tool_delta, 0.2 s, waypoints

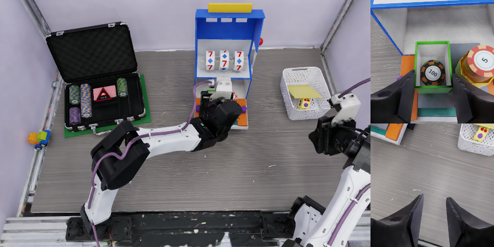R 346 720 370, -23 57 79, 96 0 28, 30. L 76 825 548, 2 31 95, 100 5 -3, 48. Camera 970, -2 87 49, 100 2 0

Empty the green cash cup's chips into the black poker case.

R500500500500500500501 L547482463501501499494
